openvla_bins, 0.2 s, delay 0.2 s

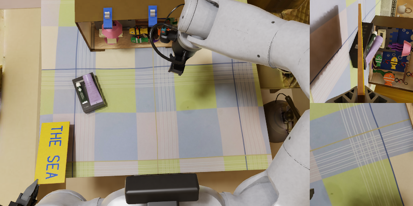R 65 -135 913, -15 17 97, 28 -94 20, 81. L -364 251 978, 33 -82 47, -1 -50 -87, 5. Camera 1116, 0 -22 -98

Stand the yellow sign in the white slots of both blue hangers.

128 128 128 128 128 128 254 161 53 106 178 124 102 0
